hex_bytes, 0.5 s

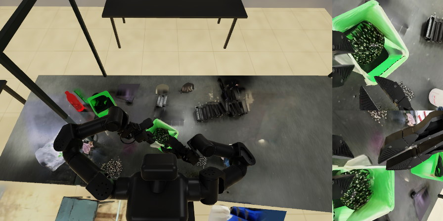R -1 1077 353, -56 71 42, 58 -2 81, 30. L -76 1055 392, 43 89 15, 36 -1 -93, 21. Camera 1338, 1 87 49, 100 -1 0

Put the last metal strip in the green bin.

8098077FA7FE8097FDB818037F77F38018097F1CBE
